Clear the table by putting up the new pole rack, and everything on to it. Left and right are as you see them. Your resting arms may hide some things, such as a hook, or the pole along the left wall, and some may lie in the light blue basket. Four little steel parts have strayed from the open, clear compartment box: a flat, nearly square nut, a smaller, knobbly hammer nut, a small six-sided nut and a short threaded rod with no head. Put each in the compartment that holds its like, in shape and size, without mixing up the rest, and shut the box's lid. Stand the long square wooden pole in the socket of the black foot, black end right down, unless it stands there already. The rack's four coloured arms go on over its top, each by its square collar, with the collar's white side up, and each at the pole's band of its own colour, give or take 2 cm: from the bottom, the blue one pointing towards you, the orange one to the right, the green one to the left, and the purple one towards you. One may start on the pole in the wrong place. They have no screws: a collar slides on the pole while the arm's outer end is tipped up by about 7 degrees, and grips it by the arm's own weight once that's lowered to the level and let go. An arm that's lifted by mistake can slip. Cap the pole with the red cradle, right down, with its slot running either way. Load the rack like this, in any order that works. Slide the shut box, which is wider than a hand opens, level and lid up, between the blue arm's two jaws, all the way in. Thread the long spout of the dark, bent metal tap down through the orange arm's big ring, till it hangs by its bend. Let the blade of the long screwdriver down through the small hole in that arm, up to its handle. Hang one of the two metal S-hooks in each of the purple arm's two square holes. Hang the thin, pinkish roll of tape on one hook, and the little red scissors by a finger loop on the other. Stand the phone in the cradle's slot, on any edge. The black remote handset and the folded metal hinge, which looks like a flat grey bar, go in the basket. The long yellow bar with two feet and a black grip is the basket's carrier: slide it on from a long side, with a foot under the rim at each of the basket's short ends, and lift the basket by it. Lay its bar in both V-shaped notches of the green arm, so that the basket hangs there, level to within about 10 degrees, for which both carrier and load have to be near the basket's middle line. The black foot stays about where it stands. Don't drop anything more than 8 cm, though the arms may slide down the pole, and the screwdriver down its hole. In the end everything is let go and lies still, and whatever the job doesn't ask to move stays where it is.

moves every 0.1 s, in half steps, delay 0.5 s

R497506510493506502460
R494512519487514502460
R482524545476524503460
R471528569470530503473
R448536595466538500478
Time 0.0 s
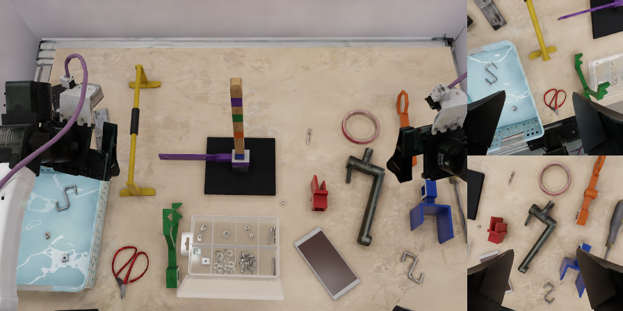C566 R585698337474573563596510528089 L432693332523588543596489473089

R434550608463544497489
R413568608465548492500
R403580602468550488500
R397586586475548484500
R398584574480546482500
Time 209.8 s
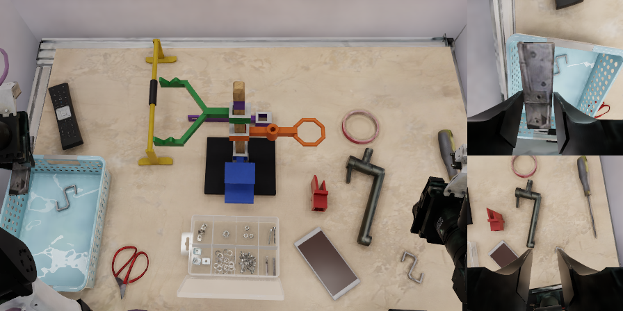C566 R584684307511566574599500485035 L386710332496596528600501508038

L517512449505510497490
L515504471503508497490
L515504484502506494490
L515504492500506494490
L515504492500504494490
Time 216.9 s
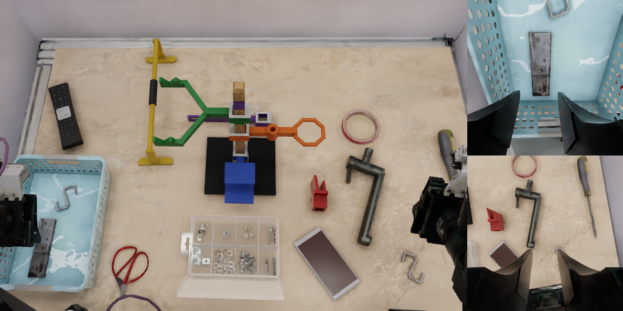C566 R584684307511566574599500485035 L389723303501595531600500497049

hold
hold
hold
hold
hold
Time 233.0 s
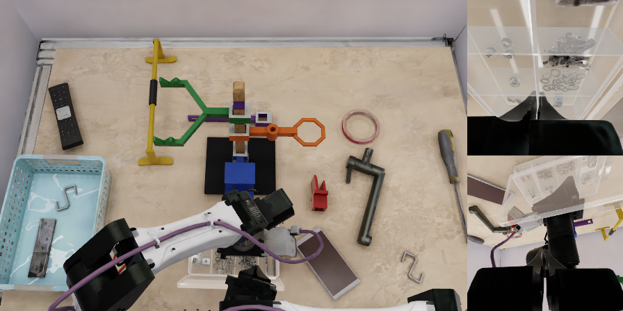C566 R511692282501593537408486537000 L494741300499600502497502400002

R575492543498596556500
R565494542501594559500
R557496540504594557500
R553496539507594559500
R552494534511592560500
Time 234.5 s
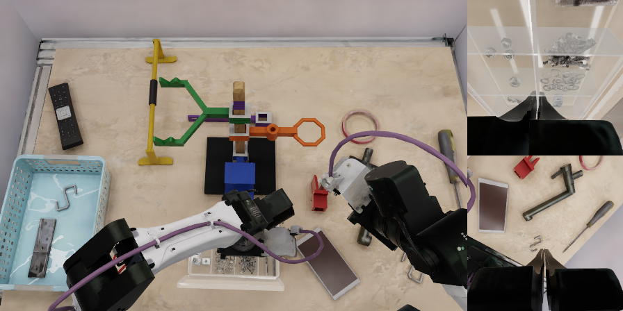C566 R566688304495585552573468561000 L494741300499600502497502400002

R539470524537560538500
R526472525531542528500
R520474523525530520500
R510476522521518513500
R506478523517510507500
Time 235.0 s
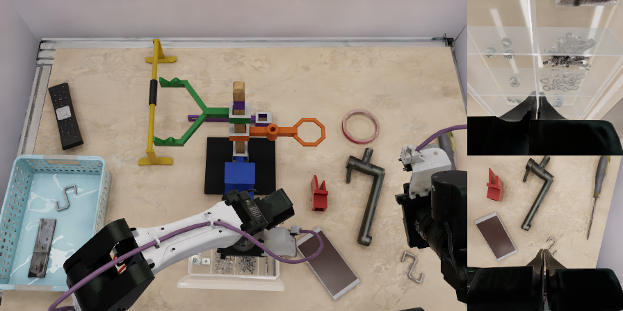C566 R579687304505576565599487507000 L494741300499600502497502400002

R501478523515506505500
R502478521515504505500
R502478521514504502500
R502478521514502502500
R501480519512502502500
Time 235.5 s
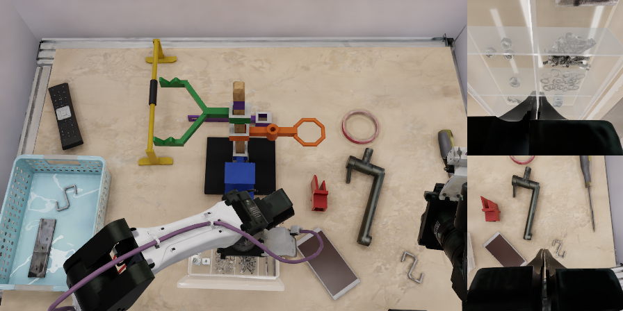C566 R583687304511571569599497487000 L494741300499600502497502400002

R502484515510502501500
R502490509506502502500
R501494504
hold
hold
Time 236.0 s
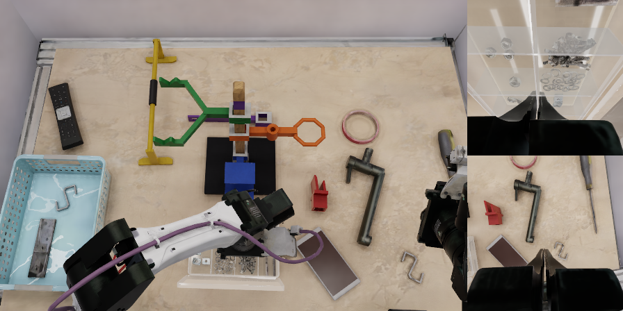C566 R583685306511569572599499486000 L494741300499600502497502400002

hold
L496488499499500502499
L493478496
L486458490499498502499
L480440484499494502499
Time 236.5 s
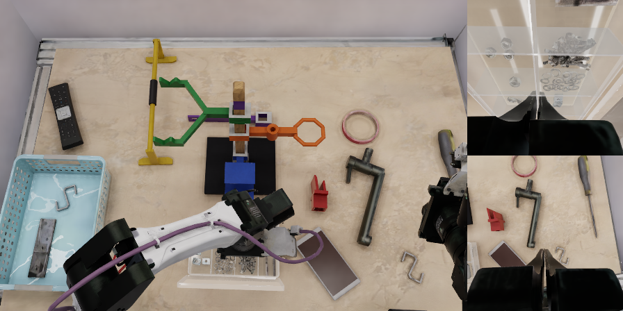C566 R583684307511567573599500485000 L494741300499600502497502400002

L459428471500482500499
L444420462502468499499
L430420460504444495499
L417430456502426499499
L407444462499408502499
L405452469498398501499
L406456478499394502499
L411456484500392500499
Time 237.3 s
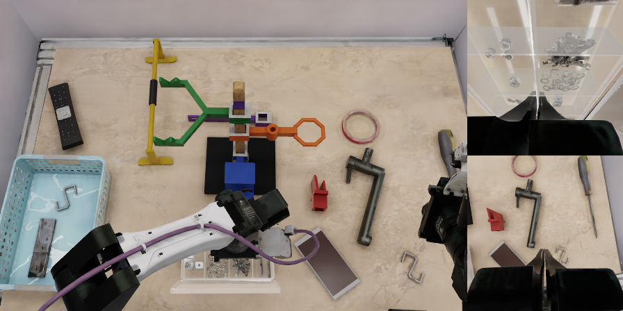C566 R583684307511567573599500485000 L488733296499600501505501400002

L416458487500392500499
L419462490500392500499
L423466494498394499499
L425468494498394499499
L427470499498396499499
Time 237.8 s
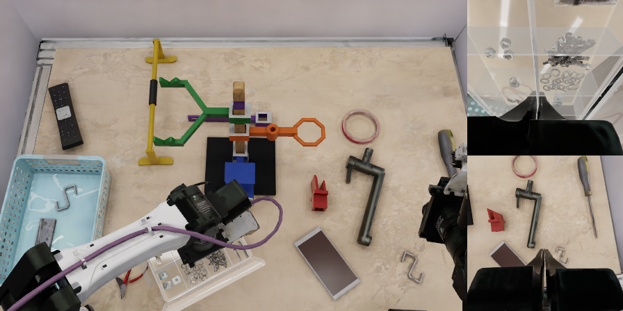C566 R583684307511567574599500485000 L472726293498600500557501418002

L431472500498396499499
L436474506498396499499
L437476508498396499499
L440476511498396499499
L443476516501396498499
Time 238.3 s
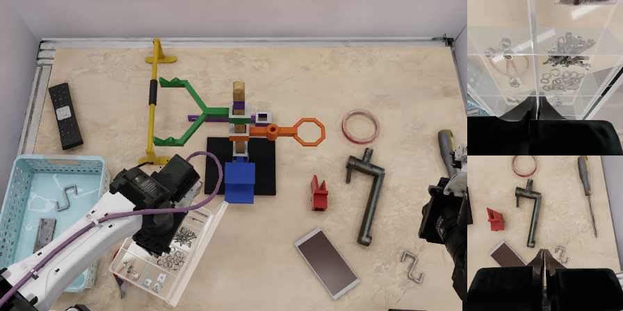C566 R583684307511567573599500485000 L457720296498600500595502468002

L447474524501396498499
L450472533503394497499
L454468543505394497499
L455468551507394498499
L457472560505392497499
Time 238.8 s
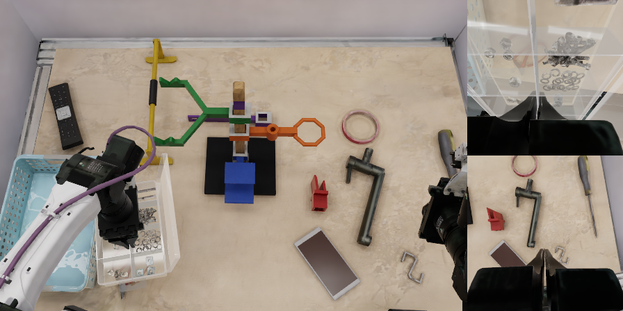C566 R583684307511567573599500485000 L443718300498600497595503530002

L458478563503392497499
L460480571503390497499
L464480579505390497499
L467482590505392497499
L469484595505394497499
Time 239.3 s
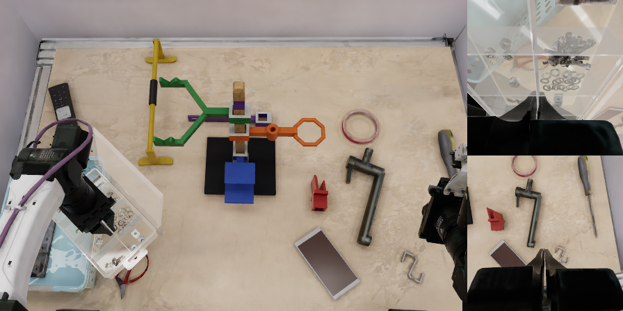C566 R583684307511567573599500485000 L432715307499600498560502580002

L476486601504402499499
L482488603504408499499
L489488599504424499499
L496490591504436499499
L502490571504454499499
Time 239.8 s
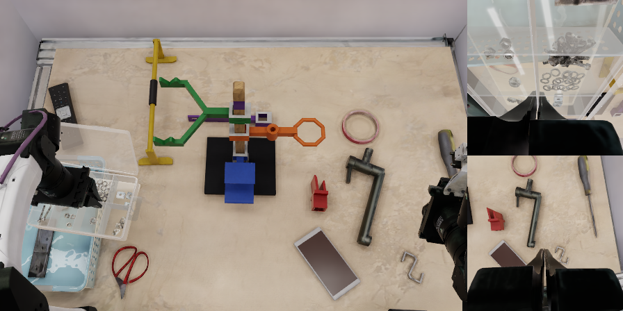C566 R583684307511567573599500485000 L424714321501600498503502600002

L503488553504466499499
L505486531504478499499
L505484518504486499499
L503482511502490499499
L503482509502494499499
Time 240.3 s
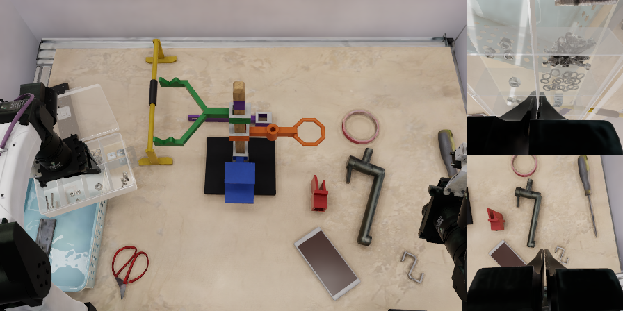C566 R583684307511567573599500485000 L421716338502600499461501592002

L503482509502494499499
L504484507504494499499
L503488505
L503492503
L501492502
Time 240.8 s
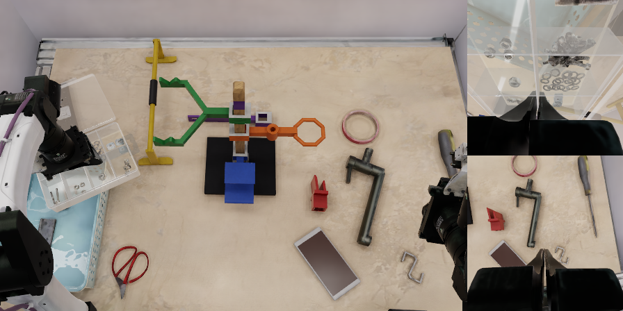C566 R583684307511567573599500485000 L421716341502600499455501589002

L501492502
L500494500
L500496500
hold
hold
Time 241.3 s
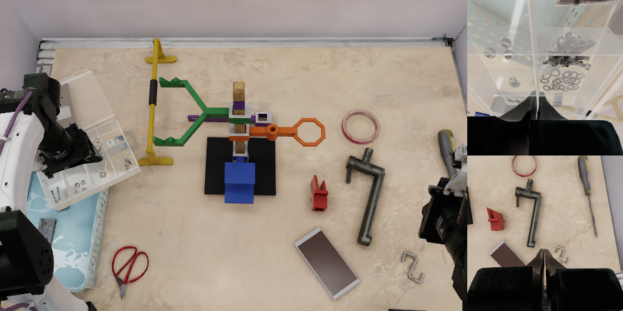C566 R583684307511567573599500485000 L422715342502600500452501588002

hold
hold
hold
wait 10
L499514502
L498526506502502501499
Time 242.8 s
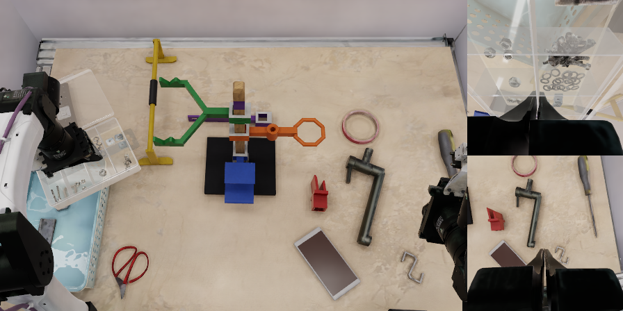C566 R583684307511567573599500485000 L422714342502600501452500588002

L499536504
L498546501
L498540499500502500499
L498532499500502500499
L498522501
L498516501
L498512499
L499512498
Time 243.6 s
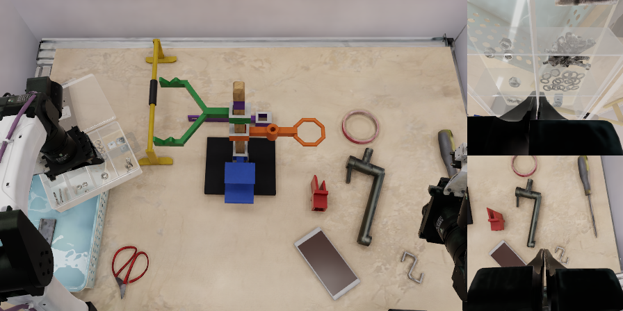C566 R583684307511567573599500485000 L422719341502600500452501588002

L499512498
L499510498
L499506498
L499506498
L501506498
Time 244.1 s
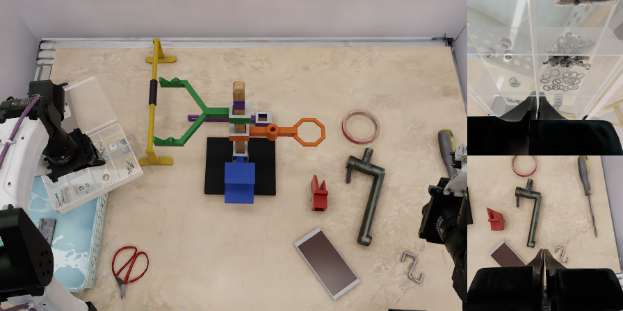C566 R583684307511567573599500485000 L422720342502600501453500588002

L501506498
L501506498
L501506498
L501506498
L501506498
L501506498
L501506498
L501504498498500499518
L501504498498500499518
L501504498498500499516
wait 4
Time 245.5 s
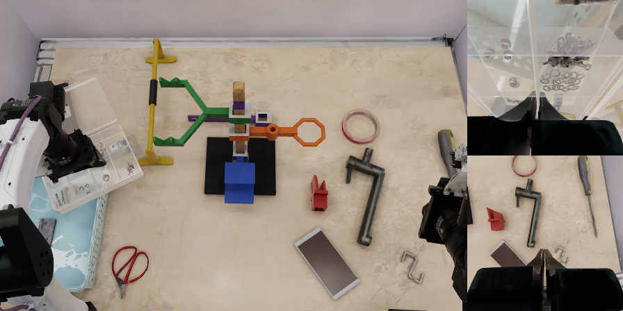C566 R583684307511567573599500485000 L422721342502600502454500589018

L499488496496498499500
L501476490494498498500
L501450490494498498500
L500426492
L500426500500498500500
L500438500
L500466494
L500482494
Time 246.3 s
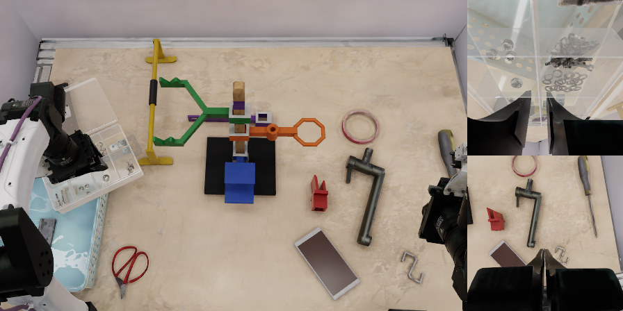C566 R583684307511567573599500485000 L422719341503600500454501589019

L500494492
L499498496
L500494500
L499494502
L499494502
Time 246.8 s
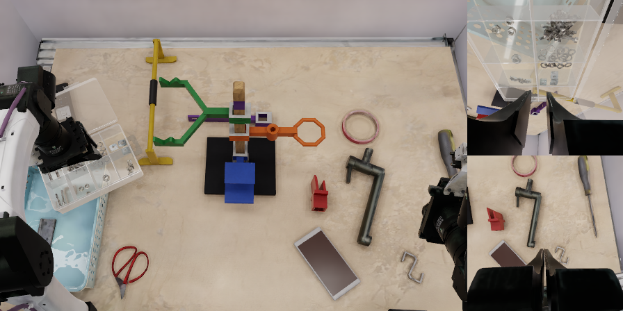C566 R583684307511567573599500485000 L422709342503600502454499589019

hold
hold
hold
hold
hold
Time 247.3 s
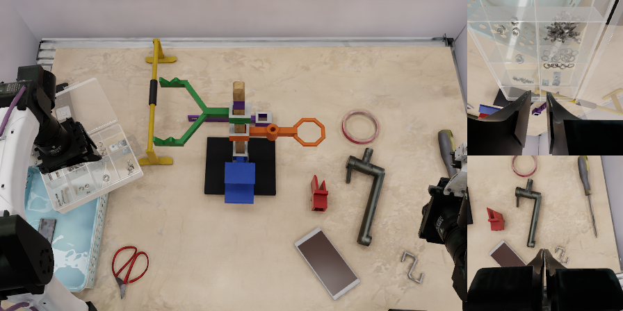C566 R583684307511567573599500485000 L422709342503600501454501589019

L499488504504508501481
L498478506504514501481
L495448515510532503488
L496426522513546506500
L489408528519572512500
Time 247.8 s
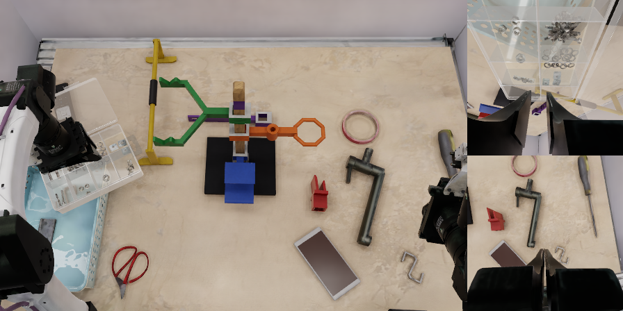C566 R583684307511567573599500485000 L422709342503600500454501589019

L485400529526590518500
L477418520525604526500
L471438512526610533500
L465454504523612540500
L459458504522612546500
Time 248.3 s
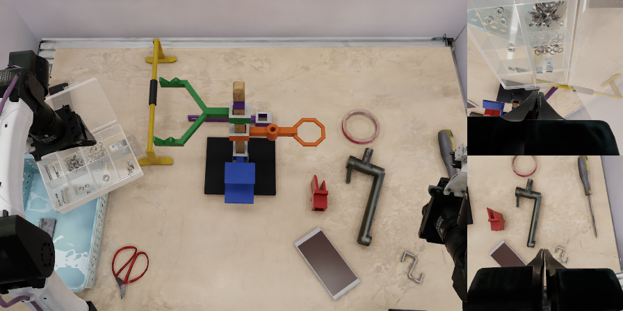C566 R583684307511567573599500485000 L422698348502600509468492594000

L452454513526610552500
L446448519529608557500
L440446526528606561500
L436436531530602566500
L433446557532592566500
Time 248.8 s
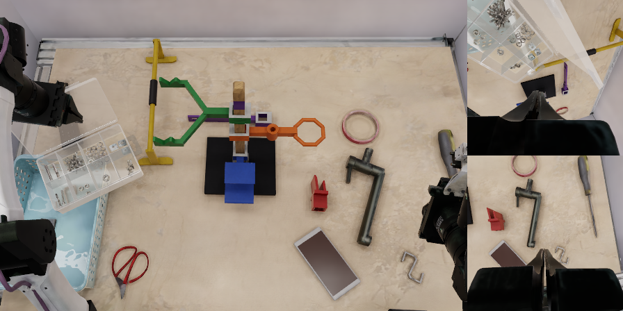C566 R583684307511567573599500485000 L419683351499596526528475593000

L429466577529582565500
L433490599524564553500
L439506613520548544500
L446514609519534535500
L454512597519524529500
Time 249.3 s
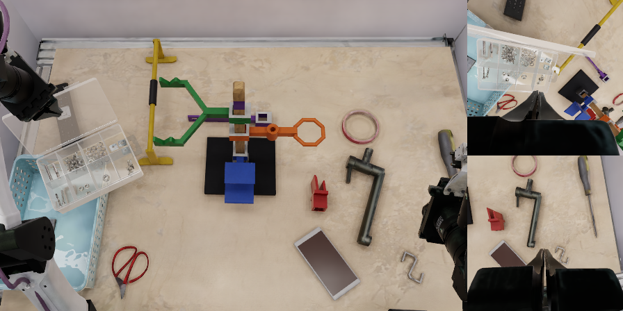C566 R583684307511567573599500485000 L413674353493590544580479556000

L461504580522518525500
L465496575525514522500
L471504556523510520500
L477508541523506515500
L482512524521504513500
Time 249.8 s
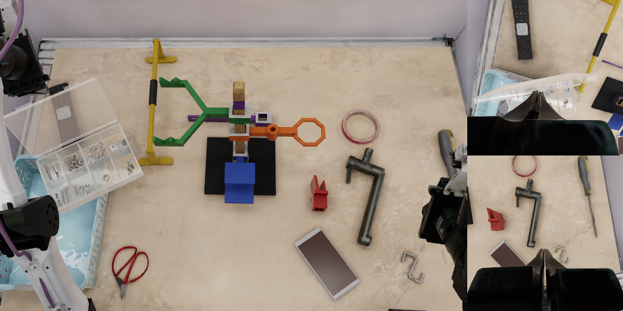C566 R583684307511567573599500485000 L405679368490586551596494528000

L487490517526502512500
L490468512530502513500
L493462504526502512500
L500458492522502511500
L506454481518502510500
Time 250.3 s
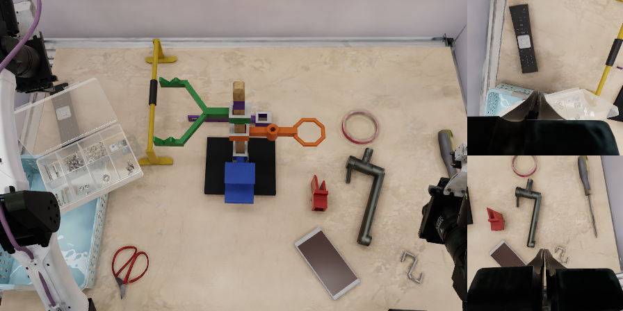C566 R583684307511567573599500485000 L404691373490587548597498523000

L511452472518500510500
L514446469519500508500
L519446466519500508500
L523448465519500508500
L528456456517500507500
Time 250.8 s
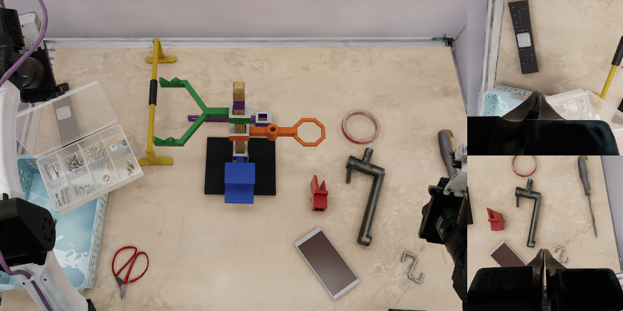C566 R583684307511567573599500485000 L404693370489585552597499523000

L529462450517498505500
L534470441517498505500
L536476436519496506500
L538490434519496506500
L540502435520496504500
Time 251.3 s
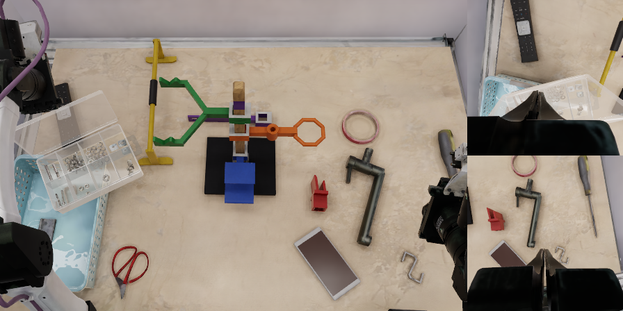C566 R583684307511567573599500485000 L408688361488584552597500522000

L536520444520496504500
L534534450520496504500
L528550462522496504500
L525558472522496504500
L517562486522496502500
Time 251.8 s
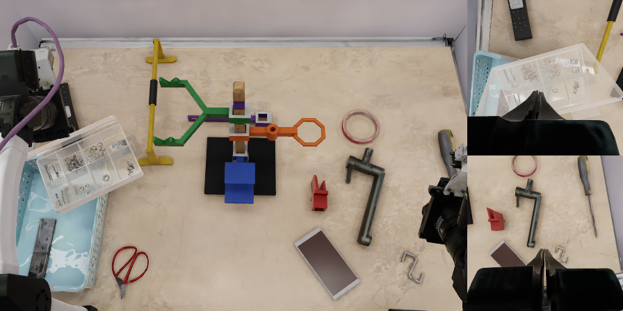C566 R583684307511567573599500485000 L417689345488584552598501522000

L511560497520496502500
L506544508520496502500
L504530516520498504500
L501516519520498504500
L499510518518498503500
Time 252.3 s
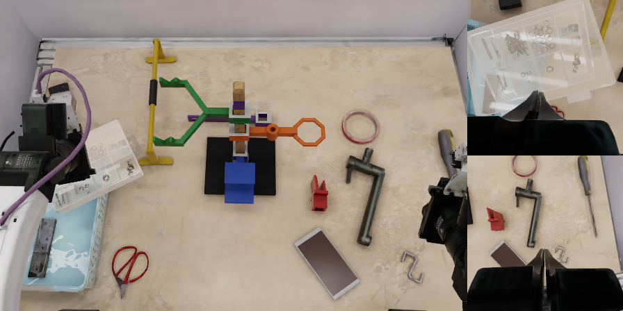C566 R583684307511567573599500485000 L424703330488585552598501521000

L497506516516498503500
L496506513511498503500
L497506511511498503500
L496506507510498503500
L496506507510498503500
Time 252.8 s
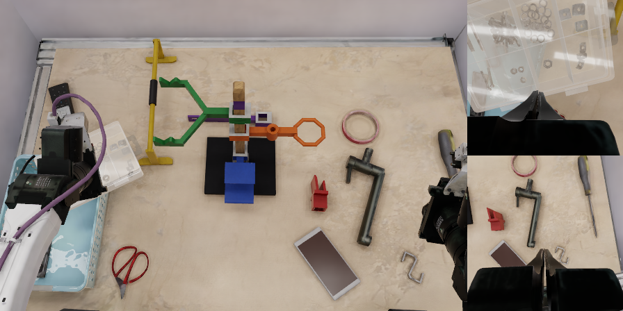C566 R583684307511567573599500485000 L425711329488584554598501521000

L496506505508500502500
L496506505505500504500
L497506503
L498506501
L498506499
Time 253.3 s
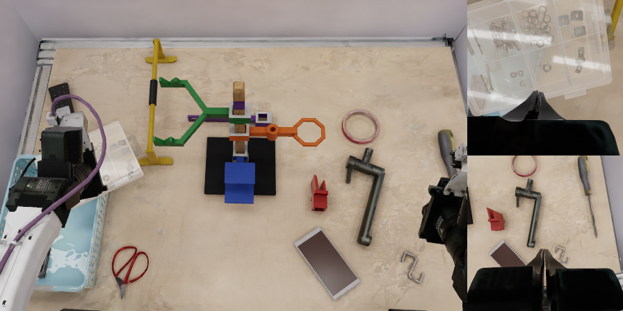C566 R583684307511567573599500485000 L425711330487582556598500522000

L499506496
L499506496
L499506496
L499506496
L499506496
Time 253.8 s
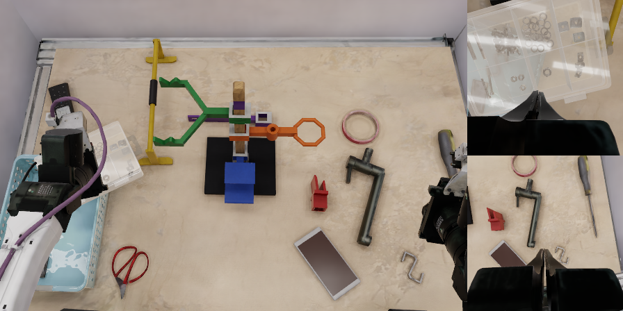C566 R583684307511567573599500485000 L425711331486579559597500522000

L500500492
L500492487492500500500
L500472485492500500500
L499450483491500502500
L500428487
L500404500502500501500
L502402515511500499500
L501414517515500498500
L502442513513500500500
L501456511511500499500
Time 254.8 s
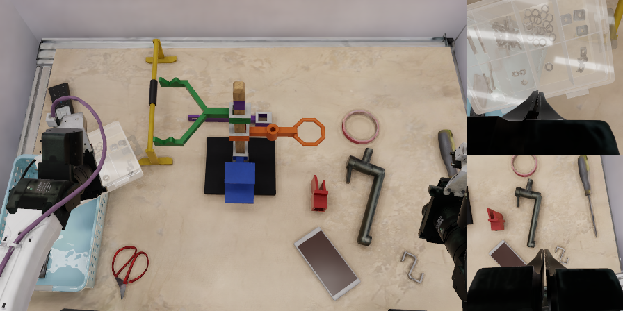C566 R583684307511567573599500485000 L424710328486584553597503522000

L502460513511500499500
L501458517513500500500
L502456520515500498500
L502456520515500498500
L502460520515500498500
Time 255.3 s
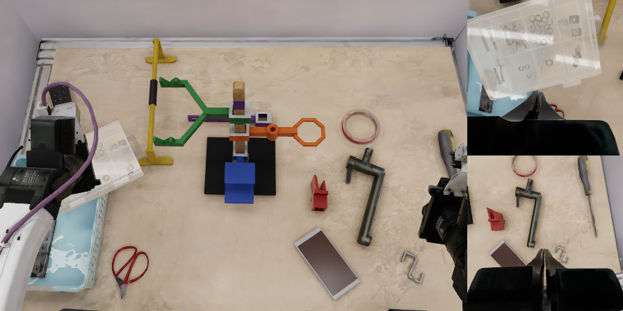C566 R583684307511567573599500485000 L424701328486583553597502522000

L501472511511500499500
L501484504506500500500
L501490502
L501492502
L499492502
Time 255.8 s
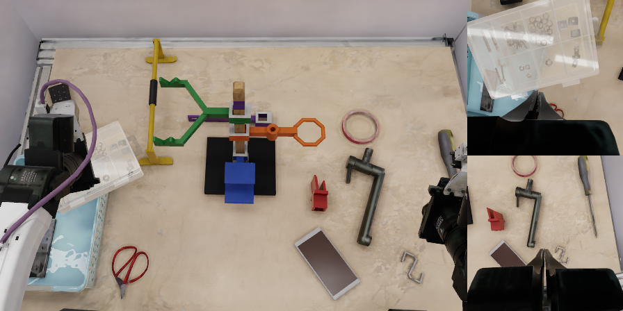C566 R583684307511567573599500485000 L424698330486582556597502522000

L499494502
L499496502
hold
hold
hold
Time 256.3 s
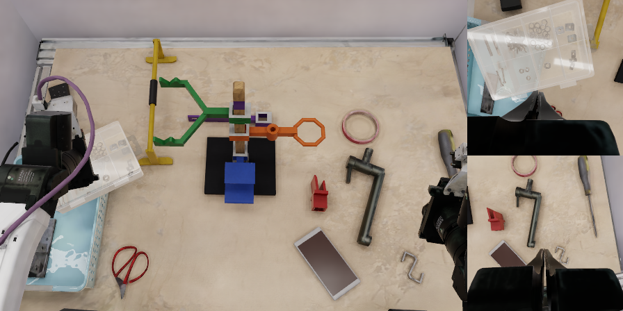C566 R583684307511567573599500485000 L425697330486581557597501522000

hold
hold
hold
hold
L501500502505504506540
L503496505509508513540
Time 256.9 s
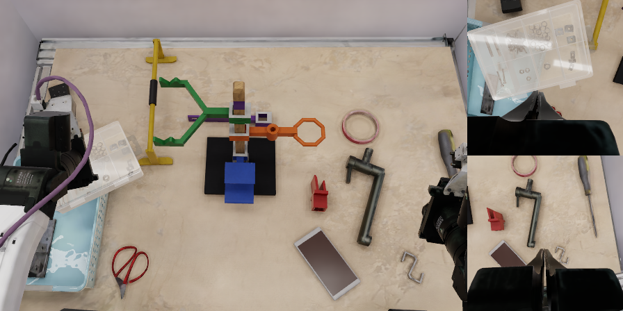C566 R583684307511567573599500485000 L425696330486580558597501522000

L510496501517516526540
L515500492520524537540
L525508480529530550537
L528504477537534559524
L531504467547536566500
L530498463557534569500
L533508468558530572500
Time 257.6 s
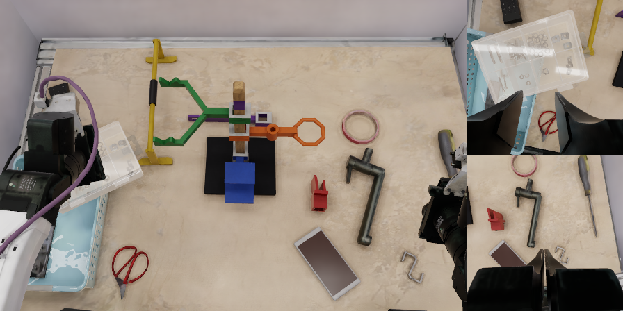C566 R583684307511567573599500485000 L427694331484574566598507516054

L535516475558526572500
L529522500543518565500
L522522517532510560500
L513516525524502553500
L513520520522502551500
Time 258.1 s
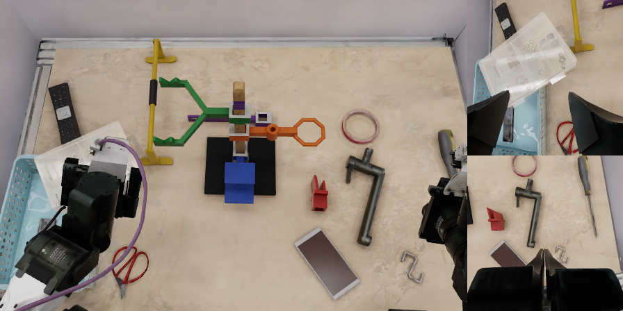C566 R583684307511567573599500485000 L438696321487545588592539493078

L515526521516504551500
L515528527514502550500
L511526533510500549500
L508532529508500550500
L499534523506498550500
